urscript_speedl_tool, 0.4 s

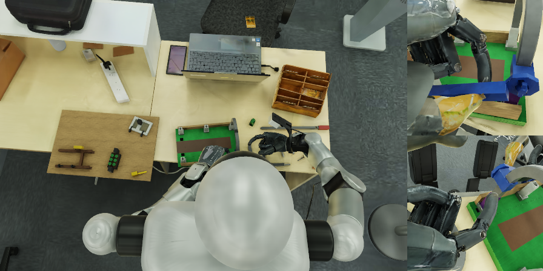R 204 1190 360, -84 -6 -54, -48 55 69, 56, tips 24 100 131, 18 160 138, 2 107 74, -19 110 78, -39 109 74. L 102 1237 327, 51 86 1, -1 1 -100, 12, tips 56 -118 110, 55 -138 127, 28 -105 67, 7 -114 72, -12 -119 68. Camera 1323, 0 94 33, 100 0 0

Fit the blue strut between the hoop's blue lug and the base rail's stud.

speedl(in_tool([0.000, 0.000, 0.000, 0.00, 0.00, 0.00]), a=5) # right
rq_move(90) # right
set_thumb([0.000, 0.000, 0.000]) # right
set_index([0.000, 0.000, 0.000]) # right
set_middle([0.000, 0.000, 0.000]) # right
set_ring([0.000, 0.000, 0.000]) # right
set_little([0.000, 0.000, 0.000]) # right
speedl(in_tool([-0.003, 0.000, 0.002, 0.00, 0.04, -0.02]), a=5) # left
rq_move(255) # left
set_thumb([0.000, 0.000, 0.000]) # left
set_index([0.000, 0.000, 0.000]) # left
set_middle([0.000, 0.000, 0.000]) # left
set_ring([0.000, 0.000, 0.000]) # left
set_little([0.000, 0.000, 0.000]) # left
